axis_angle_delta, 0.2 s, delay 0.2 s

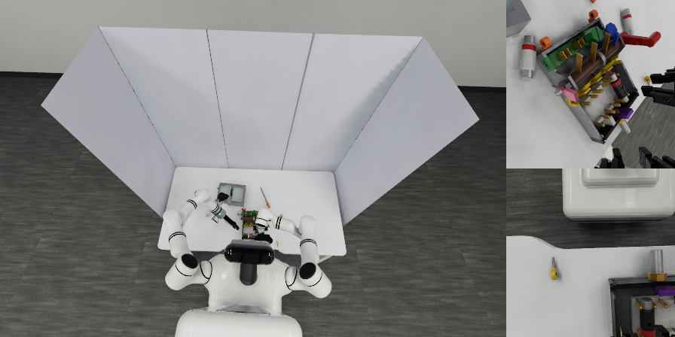R 292 -51 101, 10 0 -100, -4 100 -1, 33. L 289 99 140, -27 -56 -79, -43 -66 61, 26. Camera -82 -11 1504, 50 2 -87, 6 -100 1

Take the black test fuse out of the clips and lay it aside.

right position: 0.8 2.2 -1.9; rotation: -0.01 -0.97 0.23 4.1
left position: 0.0 0.0 0.0; rotation: -0.68 0.57 0.45 0.1; gripper: 2.5
